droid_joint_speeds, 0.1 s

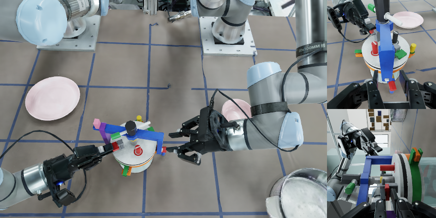R joints 82 -29 50 -22 -34 269, 635 -106 150, -43 90 0, 0 1 -100, 14. L joints -86 -120 -90 -78 39 -247, 621 75 170, -13 -79 -60, -99 17 -1, 40. Camera 876 14 801, -50 5 -86, 1 100 5

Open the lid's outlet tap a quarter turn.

[0.01, -0.01, 0.02, -0.01, 0.01, 0.00, 0.84, 0.00, 0.00, 0.00, 0.00, 0.00, 0.00, 0.55]
